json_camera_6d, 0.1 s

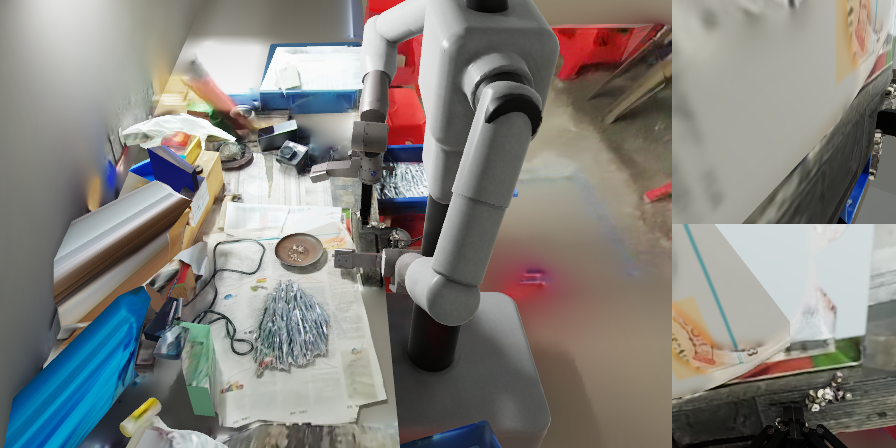R 76 -7 1519, 0 75 66, 16 -65 74, 0. L 137 73 1524, -2 -9 100, 3 -100 -9, 3. Camera 1003, 0 -75 -66
{"right": {"position": [0.076, -0.007, 1.519], "rotation": [-0.987, -0.109, 0.121, 0.163, -0.648, 0.744], "gripper": 0.000}, "left": {"position": [0.137, 0.073, 1.524], "rotation": [-0.999, -0.026, -0.023, 0.028, -0.996, -0.086], "gripper": 0.003}}

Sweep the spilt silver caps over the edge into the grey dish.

{"right": {"position": [0.096, -0.005, 1.517], "rotation": [-0.988, -0.097, 0.122, 0.156, -0.650, 0.744], "gripper": 0.000}, "left": {"position": [0.137, 0.073, 1.524], "rotation": [-0.999, -0.026, -0.023, 0.028, -0.996, -0.085], "gripper": 0.000}}
